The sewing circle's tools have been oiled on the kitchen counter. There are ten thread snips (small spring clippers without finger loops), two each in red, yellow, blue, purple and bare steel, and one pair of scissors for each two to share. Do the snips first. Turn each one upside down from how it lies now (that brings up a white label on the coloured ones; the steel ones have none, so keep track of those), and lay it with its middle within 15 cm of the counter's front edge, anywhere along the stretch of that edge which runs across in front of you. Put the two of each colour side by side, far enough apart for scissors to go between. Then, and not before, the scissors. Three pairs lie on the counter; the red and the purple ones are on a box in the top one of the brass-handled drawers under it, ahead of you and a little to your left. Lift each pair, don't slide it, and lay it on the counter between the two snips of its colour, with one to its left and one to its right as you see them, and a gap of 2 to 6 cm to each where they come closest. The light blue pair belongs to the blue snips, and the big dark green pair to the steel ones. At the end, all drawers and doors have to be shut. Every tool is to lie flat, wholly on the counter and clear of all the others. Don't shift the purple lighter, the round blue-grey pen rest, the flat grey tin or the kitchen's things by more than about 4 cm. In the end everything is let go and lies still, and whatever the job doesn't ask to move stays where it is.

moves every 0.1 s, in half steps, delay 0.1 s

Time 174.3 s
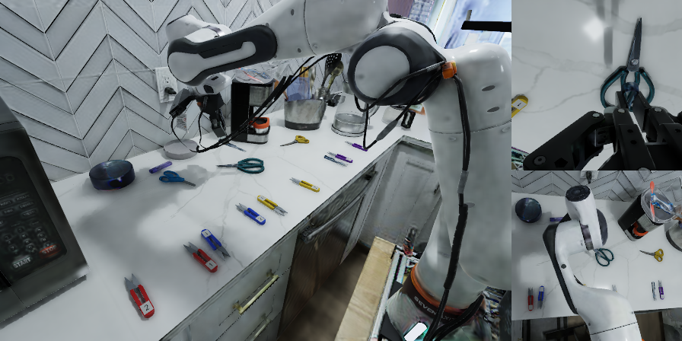C533 R486599430533594505488499599014e561511360

R579506479491492520490
R583446497494492537490
R597410502493494546490
R605402499493492551490
R606420493492492553490
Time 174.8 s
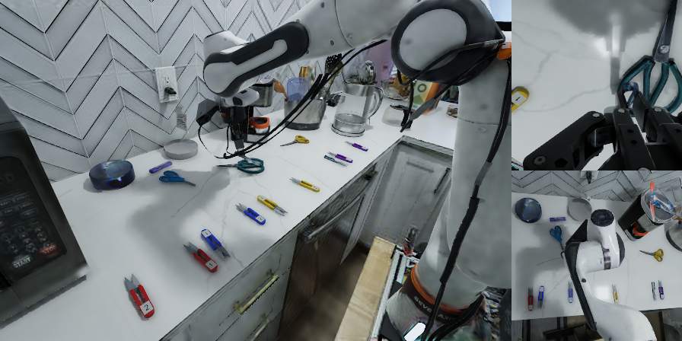C533 R497595433507600500485501599014e577501355

R604442492493490551490
R600466492491490550490
R594480494491490550490
R589488495491490550490
R585490498491490550490
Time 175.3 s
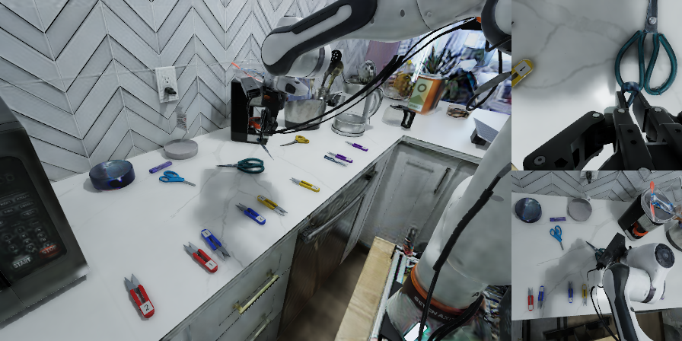C533 R514590435472596493483502598014e597493346

R581488498491488550490
R576488498492488553490
R571486499492488553490
R568486500492488553490
R566486499491486552490
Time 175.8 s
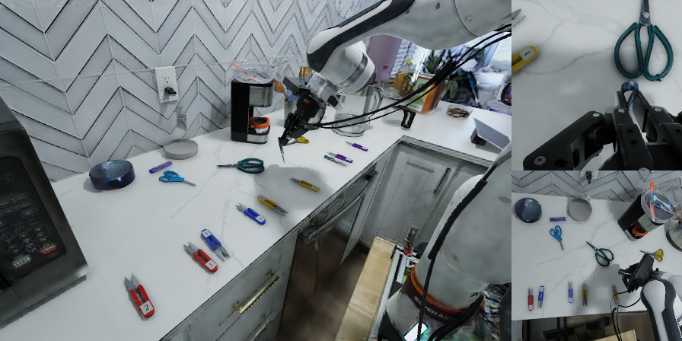C533 R528591438443582489482501598014e606492343

R563484497488484552490
R560486498487482554490
R559494504487482554490
R551506507488482552490
R543518509486480552490
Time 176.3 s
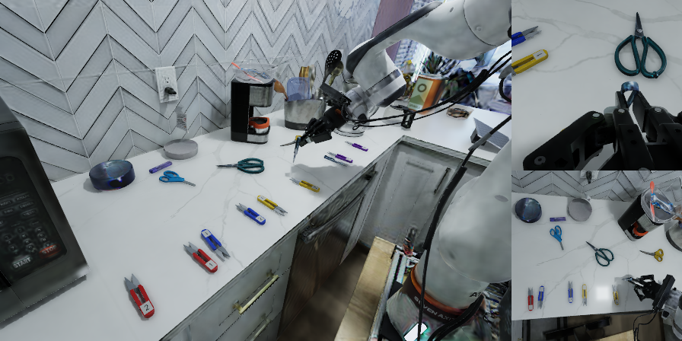C533 R542592439419555483479500598014e607493348

R527530512488480548490
R518540517489480542490
R519550519493482526490
R525552520495482513490
R535540523498482504490
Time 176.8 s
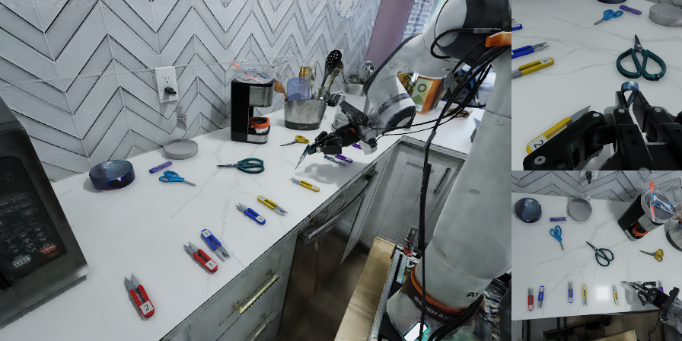C533 R549602440408534479477500597014e598498363

R543522525497484501490
R553520524501484494490
R559524518501486489490
R552526496502492476490
R545528474503500465490
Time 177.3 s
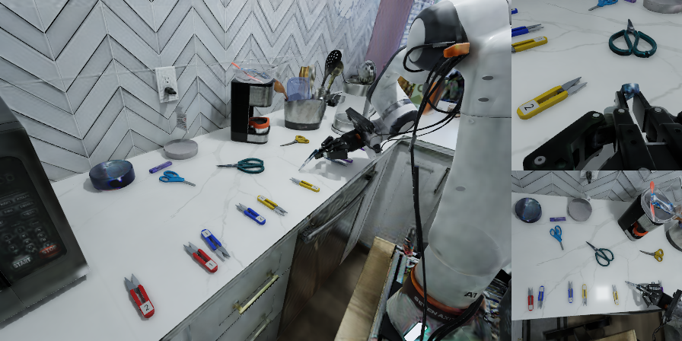C533 R558606445409536481479499598014e596501368

R535524464505512457490
R520512454503522456490
R507494449499528459490
R498480444498530465489
R492468448498532470500
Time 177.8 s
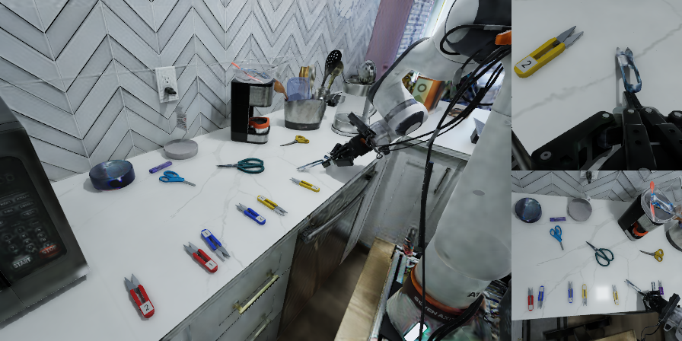C533 R566615443422563497496500600000e604495355

R490464451498532470500
R500500500500500500500
R500500500500500500500
R509508514
R501506512498494499500
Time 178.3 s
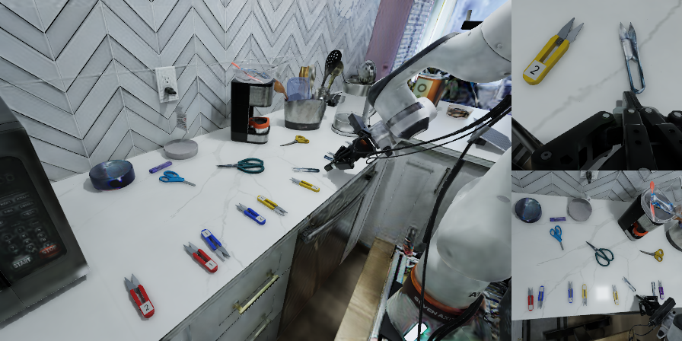C533 R568616439428569507511501599000e615493342

R490498510500490500500
R485492510500490500500
R487488511502490501500
R486486513502490501500
R489486512502492501500
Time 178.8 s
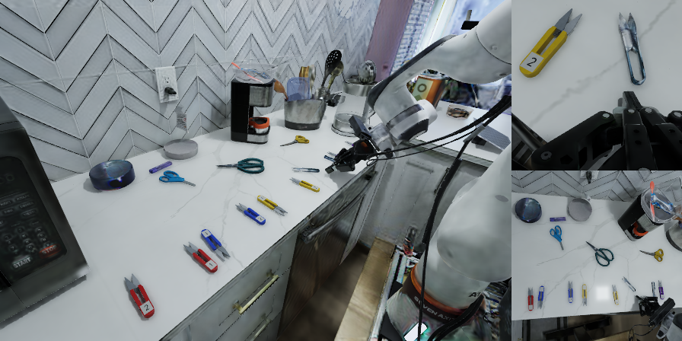C533 R567617439428569507510501599000e614493344

R492490507500492500500
R496496503
hold
R505502496
R505502496
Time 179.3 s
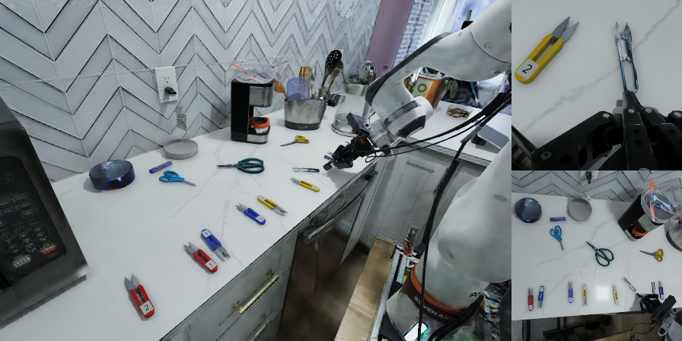C533 R566616440428569504507501600000e613493345

R503500495
R500498496
hold
R499496497
R499496497
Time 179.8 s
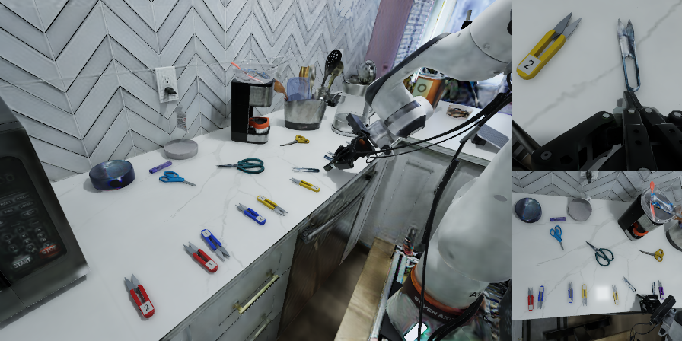C533 R566616440428570504506501600000e613493345

R498480499
R498464499
R495450502498502487500
R489440503495502475500
R479442509497502462540
R473448517499502454540
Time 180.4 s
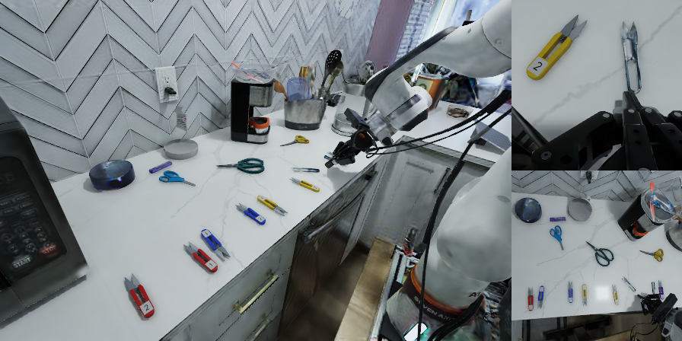C533 R565609439438579499502503600008e615493340

R471462521500502450538
R472474523501502448529
R472486526501502448519
R474494527501502451510
R481502524501504464500
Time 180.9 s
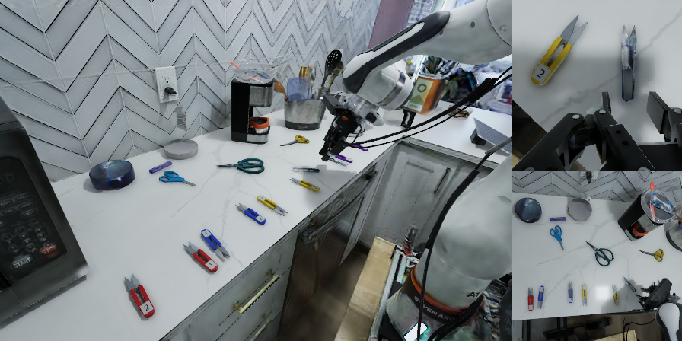C533 R560604441466594498500502600042e612492338

R482506520499502468500
R486508518498502470500
R485506519497502467500
R483504516497502476500
R480506516498502474500
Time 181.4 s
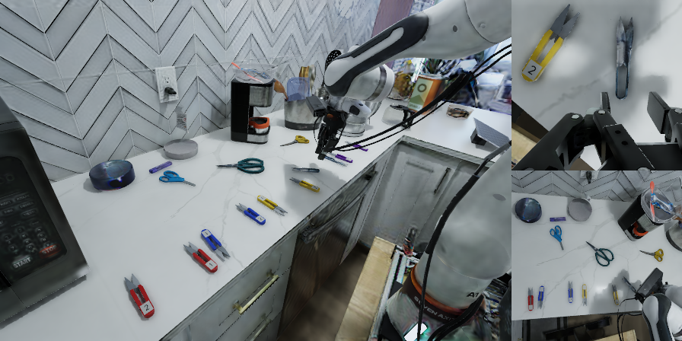C533 R559605443483599497500503600042e607492341

R483508516498500470500
R481508515499500468500
R480506512499500477500
R480504512499502488500
R485502510
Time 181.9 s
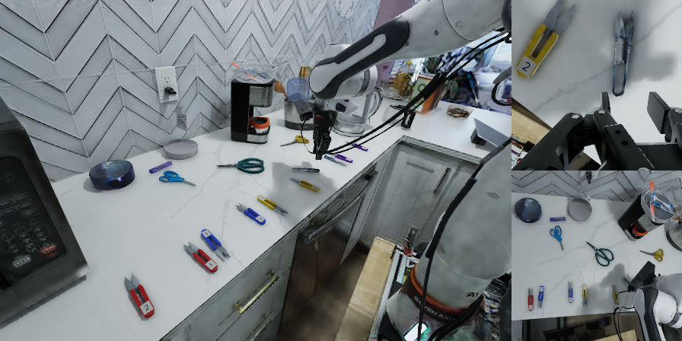C533 R558606444499600496499504600042e602493344

R489500508
R488498505
R489498503
R489500503
R492502502
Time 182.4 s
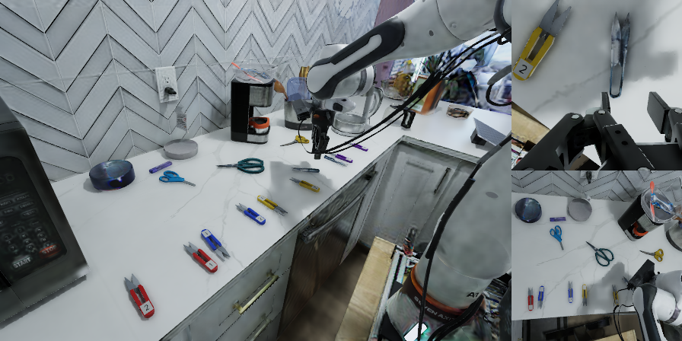C533 R557606445499600496500504600042e601493345

R495502502
hold
hold
hold
hold
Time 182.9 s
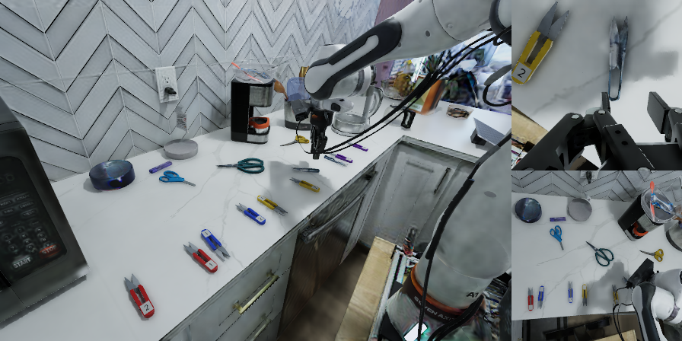C533 R557606445500600496500504600042e600493346

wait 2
R501522494502502501500
R503540490
R503546490
R503552495505504503500
R502550496507504504500
R499544497507504504500
R499538497507504504500
